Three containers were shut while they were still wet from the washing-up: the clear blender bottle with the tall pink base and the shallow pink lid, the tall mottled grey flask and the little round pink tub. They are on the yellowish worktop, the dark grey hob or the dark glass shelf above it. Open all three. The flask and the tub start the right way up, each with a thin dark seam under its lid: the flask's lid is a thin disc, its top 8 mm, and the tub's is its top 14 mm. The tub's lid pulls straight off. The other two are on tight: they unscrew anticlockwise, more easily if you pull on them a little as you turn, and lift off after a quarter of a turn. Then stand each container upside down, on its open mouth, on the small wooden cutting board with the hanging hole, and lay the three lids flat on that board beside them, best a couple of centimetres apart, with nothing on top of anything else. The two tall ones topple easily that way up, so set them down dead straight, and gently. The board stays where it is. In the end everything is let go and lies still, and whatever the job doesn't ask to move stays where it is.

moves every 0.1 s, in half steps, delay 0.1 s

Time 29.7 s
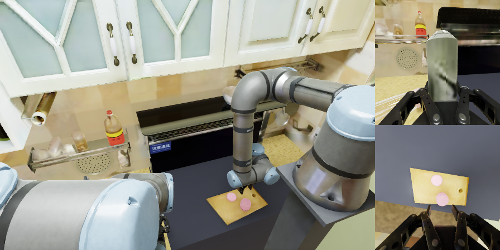C537 R577755446499600499589501546061 L455763419480500598598501520071

R428330550502544507500 L698474545499562504490
R423318540504546508500 L714482549498566506490
R418310530504546508500 L724484550498568506490
R404314508506542508500 L728474551498570506490
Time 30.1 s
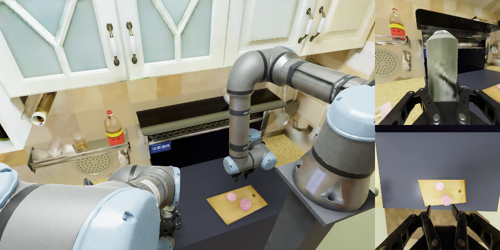C537 R569738451497600500595503532061 L475760424502501600600502498071

R392318489504538508500 L728464551498570506490
R379342457502534507500 L726454549498570506490
R369362433498530506500 L725448546499568504490
R371396414497524503500 L711446543499564504490
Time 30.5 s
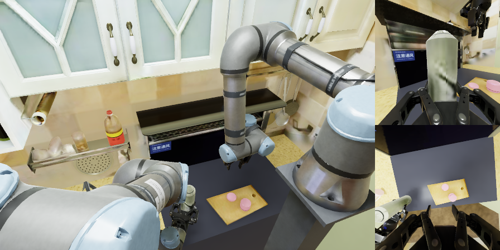C537 R555715449494600503599506514061 L506755431534503594594505466071

R376424404493520502500 L698446539499560504490
R393448409496514501500 L667452531499550504490
R410464417496510501500 L641458526499542504490
R438478441498506499500 L598470516499530502490
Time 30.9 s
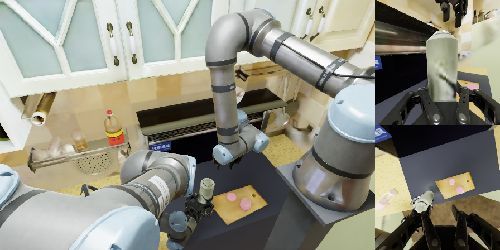C537 R541706438493600501600507506061 L528750436555504583583506445071

R460486463 L564480511499520502490
R477492480 L536488506500510500490
R488496492 L518494504
R494496498 L509496503
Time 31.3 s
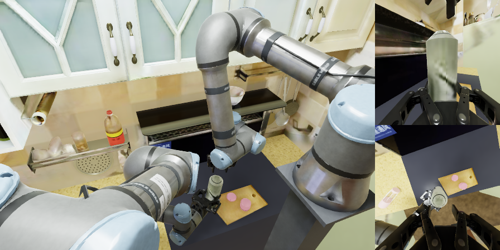C537 R536705433494600500600506505061 L535748437561505579579506439071

R497498501 L506498502
L504498501
hold
hold
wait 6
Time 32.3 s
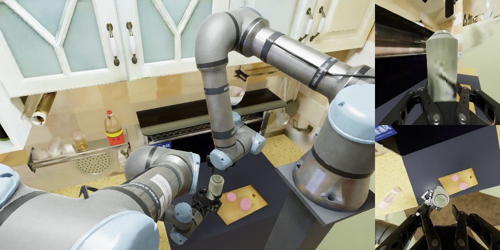C537 R536704433494600500600506505061 L536747437562505579578506438071

hold
R500518500
R502536501
R500560500
R501580498
R501578498
R499570497
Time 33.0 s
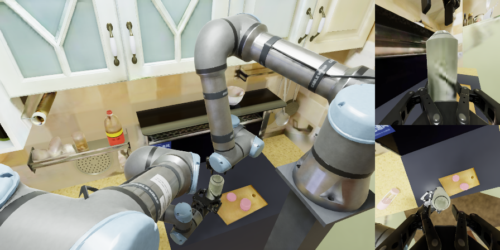C537 R535710434493600501600507505061 L536747437562504579578506438071

R501550496
R501532496
R501518496
R501510496
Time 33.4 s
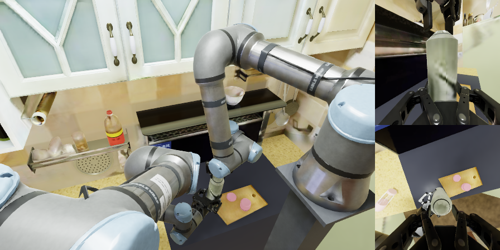C537 R535717434493600501600507505061 L536747437562504579578506438071

R501508496498500499460
R501506496498500499460
R501506496498500499460
R501504496
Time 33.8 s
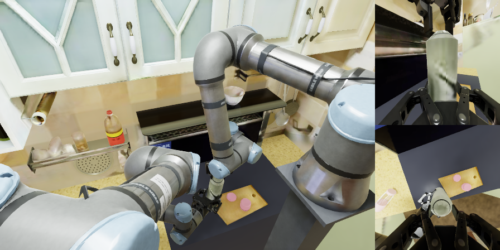C537 R535718434493600501600506505055 L536747437562504579578506438071

R501502496500500500460
R501496496500500500460
R501496496500500500460
R501496496500500500460
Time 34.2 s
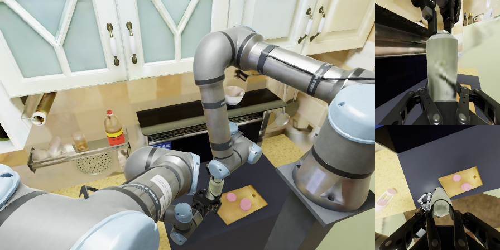C537 R535718434494600501600506505045 L536747437562504579578506438071

R501496496
R501496498
R499496497
R499496497
R499496497500478500490
R499498497502456501490
R499498497504412499490
R501498498507374498490
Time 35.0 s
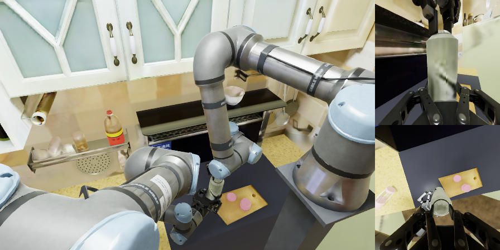C537 R536718433494600501599506512045 L536747437562504579578506438071

R500498500509344499490
R500498500511324497490
R500498500511314497490
R500498500513308498490
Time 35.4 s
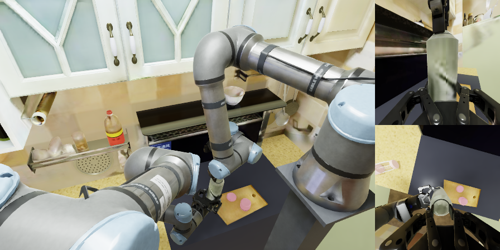C537 R535718433494600500570504571044 L536748437562504578578506438071

R500498500513302498490
R500498500513296498490 L500496500
R500496500511328499490 L500496500
R502492501509362499490 L500496500
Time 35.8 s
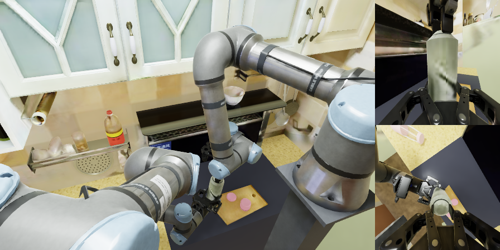C537 R535718433494600501516500599044 L536748437562505579578506438071

R502476501506402500490 L501494503
R502460501504440499490 L501494503
R504436499503468499490 L501496503
R506418500502486501490
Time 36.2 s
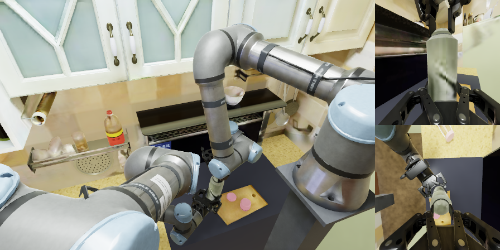C537 R536716433494600501469497595044 L536747437562505579578506438071

R504432499500494500490
R504448499
R503466499
R503478499
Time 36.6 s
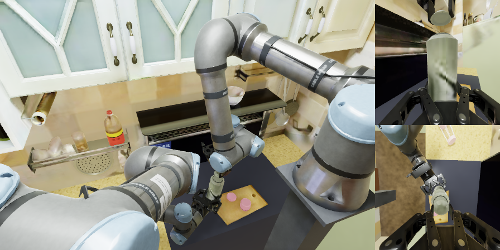C537 R536708433494600501465497594044 L536747437562505579578506438071

R500500500
R500500500
hold
hold
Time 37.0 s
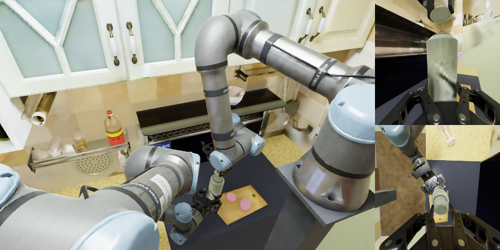C537 R536707433494600501465497594044 L536747437562504579578506438071

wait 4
R518492504500504500490
R535486508500508500490
R568496518498516499490
R592506529498522499490
R616542537499532497490 L499500502494500492490
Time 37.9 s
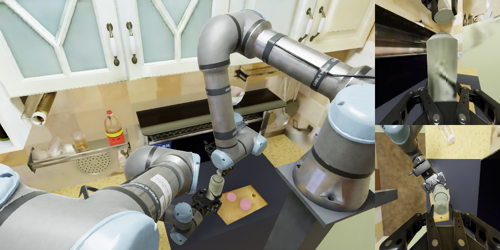C537 R540706434494600501468498595044 L536747437562505579578506438071

R634576541497538497490 L499500504489500484490
R642616541497542497490 L497500508479498470490
R646642543497546495490 L495500509470498458490
R644664542497548495490 L492502510458496444490
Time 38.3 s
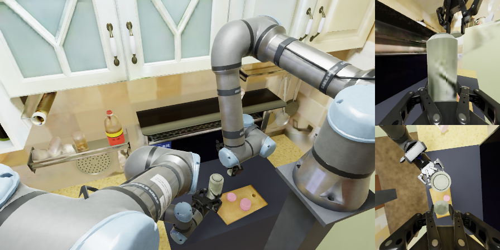C537 R555714439495600500482499598044 L536747438562504578578498438071

R640676541497548495490 L490502509449496432490
R639682538497548495490 L489502513440496421490
R639686538497548495490 L489502515433494410490
R640686536499548496490 L488502517429494402490
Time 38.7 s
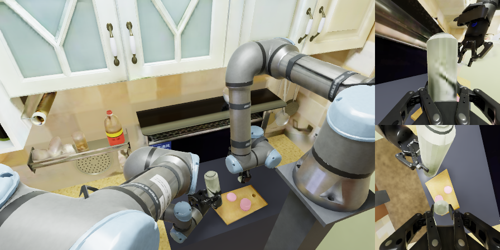C537 R572734444497600500502500600044 L536746440562503579574466443071

R640686536499548496490 L487502519426494399490
R638686536501548496490 L485502518425494397490
R637688533501548496490 L485502518423494396490
R627688530501546498490 L485502518423494396490
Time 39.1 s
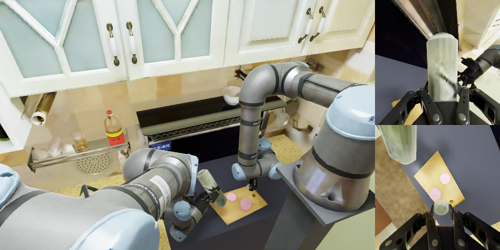C537 R588757448499600500522501598044 L535746442561501579552424461071

R619686527501542498490 L485504518424494394490
R592670520501534498490 L485504518424494394490
R567654514501524498490 L485506520424494394490
R542620508501516498490 L487506519424494394490
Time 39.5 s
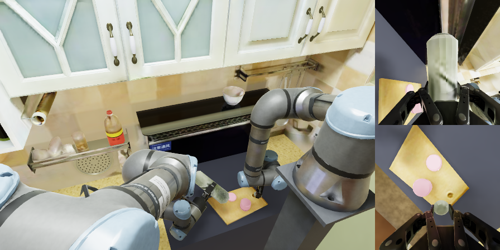C537 R602779452500600500538500592044 L533746444559500581513401491071

R524590504501508498490 L488506517424494394490
R512558502 L495504515424494394490
R506534500 L502502513424494394490
R504518501500502500516 L514496509426494395490
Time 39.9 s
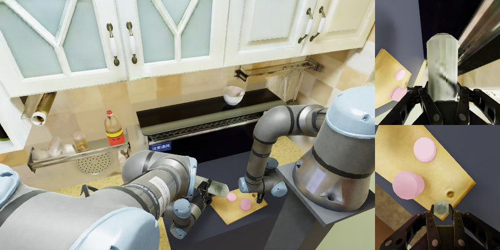C537 R606791452500600500543500590044 L532746447558500582469407522071

R502510501500502500516 L528492505426494395490
R502506501500502500516 L541486503425494397490
R500502500500500500516 L552480503427494397490
R499482502500500500515 L552480501433494406490
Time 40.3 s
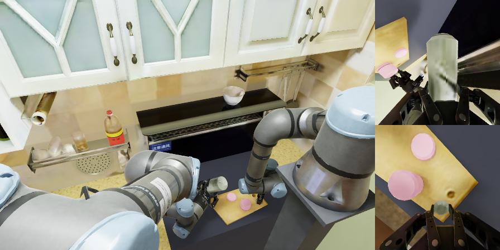C537 R607793452500600500543500590060 L536745448556502583431445547071

R499464502 L552482496436494413490
R494430500 L543484498446494427490
R488400504 L535486497455496439490
R466370495497502501527 L524490498470498458490
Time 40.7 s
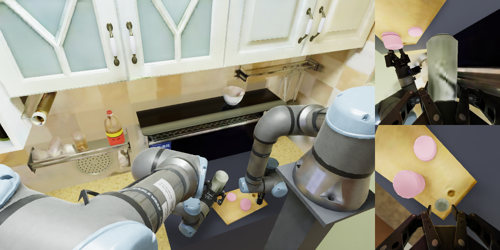C537 R607790451500600499543500590060 L541743448555503584418481554071

R443348487497502501527 L515494499482498473490
R414332480496504501527 L507498498490498486490
R393322473496506501527 L503500499494498492490
R375318469496506501515
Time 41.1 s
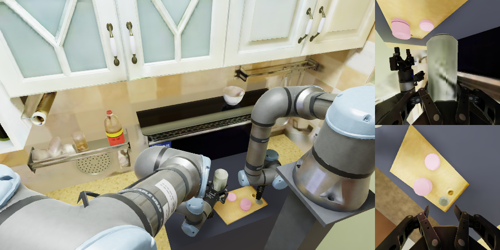C537 R601773450500600498544502590079 L544743447554504584416498555071

R365316467495506503500
R362314464495506503500
R360314464495506503500
R361314462495506503500
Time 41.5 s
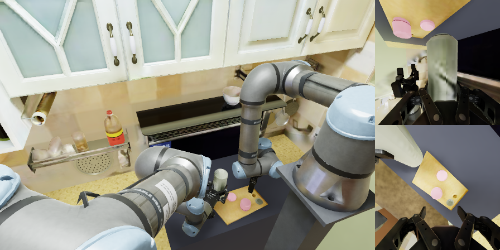C537 R585751446499600495546505589087 L544743447554504584416500554071

R359314461496506501500
R355320468497506501500
R348326476499508502500
R346350495502510501500
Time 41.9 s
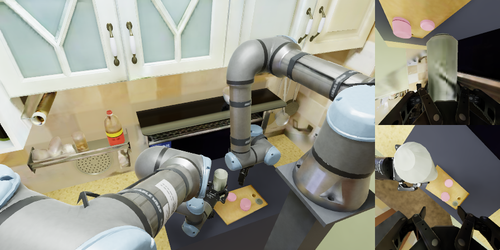C537 R569730441498600493548507587087 L544743447554504584416500554071

R344372511504510501500
R361404523506510500500
R378430531506510500500
R413456526504508499500
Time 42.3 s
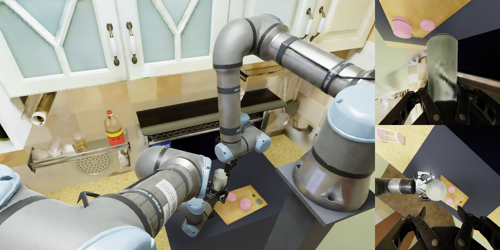C537 R551714442498600494552506585087 L544743447554504584416500554071

R443474519504506499500
R468484513
R482492509
R489494507
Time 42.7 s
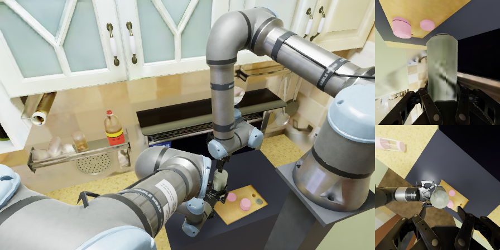C537 R543710444498600496554505584087 L544743447554504584416500554071

R492496506
R494496504
R494496504
R496498505
R496498505
R497498503
R497498503
R497498503
R497498503
R497498503
R497498503
R497498503
R497498503
hold
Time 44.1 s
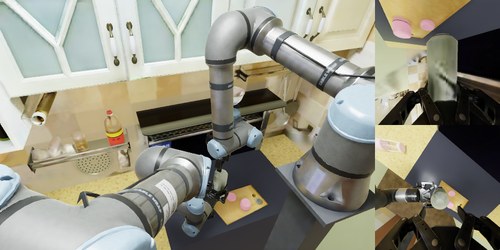C537 R542709444498600496555504584087 L544743447554504584416500554071

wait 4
R501520496
R500538494
R501562492
R502582488
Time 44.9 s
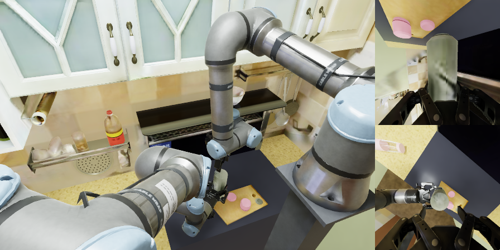C537 R542711445498600497555504584087 L544743447554504584416500554071

R501588490
R501592490
R501580492
R501570492
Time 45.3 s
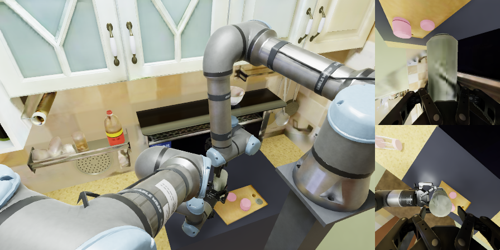C537 R542721444498600497555504584087 L544743447554504584416500554071

R501550492
R502532494
R502520494498500499460
R504514495498500499460
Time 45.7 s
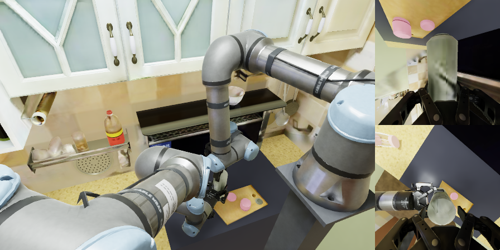C537 R541727443498600497555504584087 L544743447554504584416500554071

R504508495498500499460
R504506495
R504506495498500499460
R504504495499500497460
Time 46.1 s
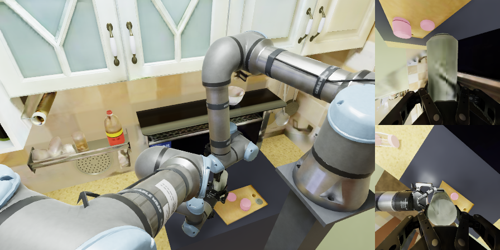C537 R541728443498600497555504584072 L544743447554504584416500554071

R504504495499500497460
R504504495499500497460
R504504495
R503504497
R505504497
R505504497
R505504497 L501498503502500501517
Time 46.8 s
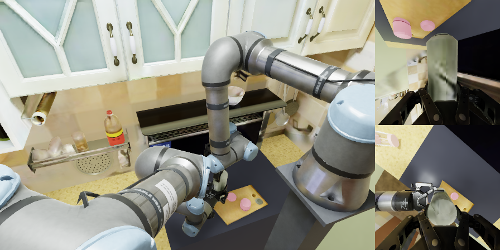C537 R541728443498600496555504584072 L544743447554504584416500554071

R505502497 L499498502502502501517
R503502497 L499498502502502501517
R505502497 L500498500502502501517
R503502497 L492498487500500500516
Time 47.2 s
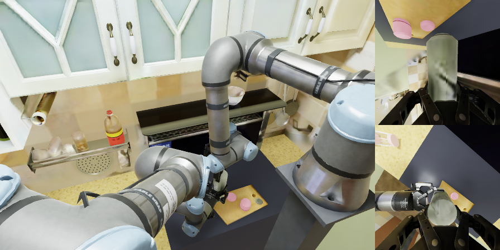C537 R541728443499600496555504584072 L544742447554504584416500554079

R503502497 L480504470
R503502497 L465504448
R503502497 L453502432
R516506508500502500490 L422504413492490491500
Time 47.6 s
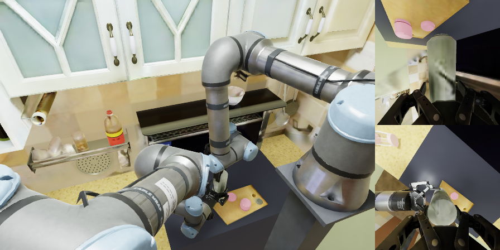C537 R541728443499600496555504584072 L542742444554504584416500554087

R530508518502506501490 L395506399487482483500
R556514536502512501490 L354516407472462463500
R576518551504518499490 L321526417459444446500
R602524566504526499490 L298534430451428433500
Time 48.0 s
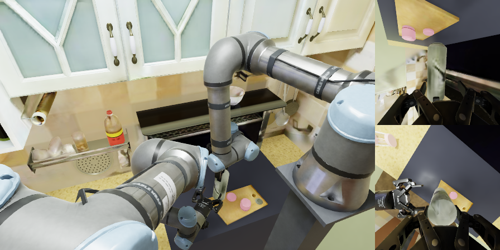C537 R544729445498600497556504582072 L530743434548505587413509548087

R625530580507532498490 L283542438445418425500
R647534591509538499490 L276544439445414420500
R663536599511542499490 L274546439445410418500
R674544590509544499490 L272548436446408416500
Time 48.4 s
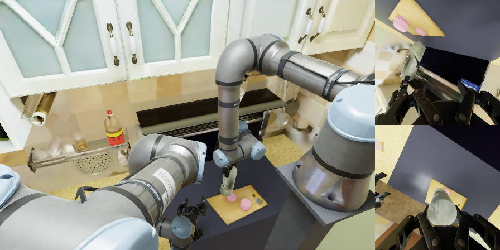C537 R558732455499600500566501575072 L506747427522515597411543514087

R680552579504546499490 L273546434448406417500
R664566553499540497490 L276546431450404418500
R643578531494536498490 L279544430451402420500
R605580514494526498490 L282542427453400421500
